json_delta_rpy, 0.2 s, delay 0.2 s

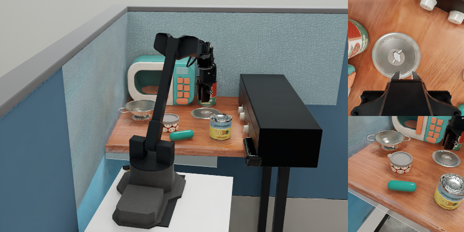R 419 -67 65, 0 0 -100, -85 -53 0, 18. Camera -837 -213 512, 91 18 -37, 19 -98 0

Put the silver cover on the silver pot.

{"arm": {"position": {"x": 0.5, "y": -0.3, "z": -6.7}, "rotation": {"roll": 0.0, "pitch": 0.1, "yaw": 0.0}, "grip": 0.31}}
